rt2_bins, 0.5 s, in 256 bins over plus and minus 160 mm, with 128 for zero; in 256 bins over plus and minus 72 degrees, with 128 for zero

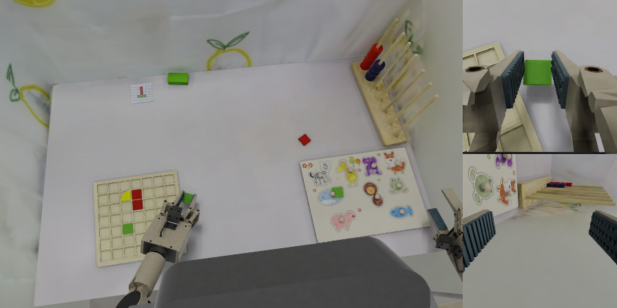R 224 -450 129, 94 0 -35, 35 3 94, 76. L 315 115 55, 70 -30 -65, -40 -92 -1, 24. Camera 133 30 904, 32 -4 -95, -13 -99 0

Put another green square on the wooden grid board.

0 128 128 128 128 128 128 0 99 194 120 128 128 164 190
